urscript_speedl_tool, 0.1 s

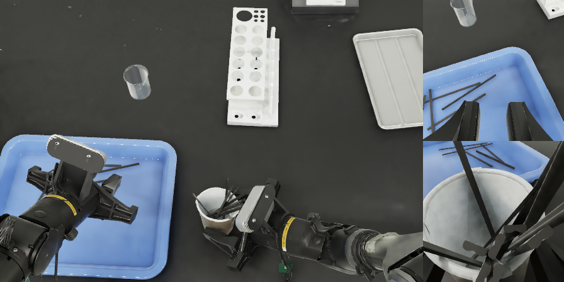R -14 818 307, -82 41 40, 45 2 89, 54. L -194 708 331, 19 68 70, 92 12 -37, 20. Camera 862, -3 87 48, 100 4 0

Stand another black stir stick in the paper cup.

speedl(in_tool([0.000, 0.000, 0.000, 0.00, 0.00, 0.00]), a=5) # right
rq_move(114) # right
speedl(in_tool([-0.060, -0.107, 0.038, 0.10, -0.65, -0.24]), a=5) # left
rq_move(201) # left
